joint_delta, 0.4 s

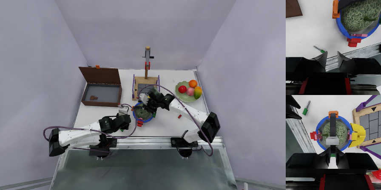R joints 48 84 68 -43 -14 -22, 210 -34 158, 16 53 -83, 96 -29 -1, 18. L joints -68 51 36 -45 -24 -49, 121 135 108, 54 -27 -80, -24 -96 16, 38. Camera -132 25 973, 50 -2 -87, -1 -100 2

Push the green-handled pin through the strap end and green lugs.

R577486485525679776482 L482587554355457213499
